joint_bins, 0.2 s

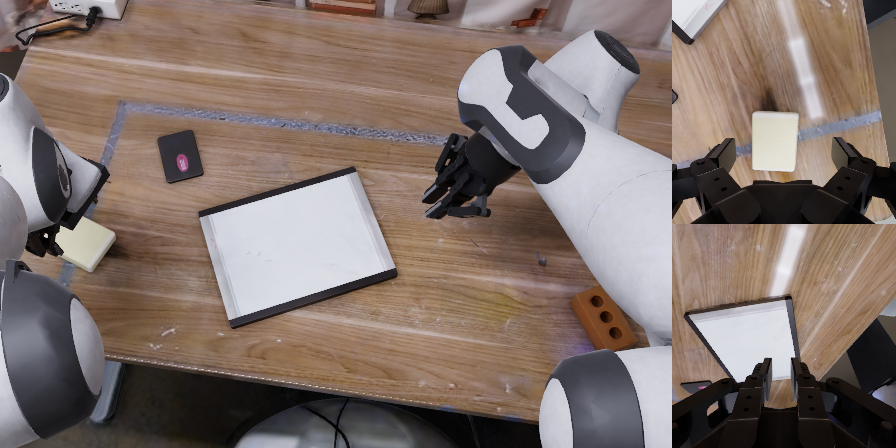R joints 11 13 -3 -117 36 117 16, 532 -67 200, -19 49 -85, -95 -30 4, 18. L joints 6 6 18 -137 -4 142 89, 456 457 140, 1 0 -100, -96 29 -1, 85. Camera 20 7 1131, 44 6 -90, 13 -99 0

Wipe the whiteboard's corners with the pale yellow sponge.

124 166 135 173 138 110 120 1 134 149 125 140 117 136 138 255
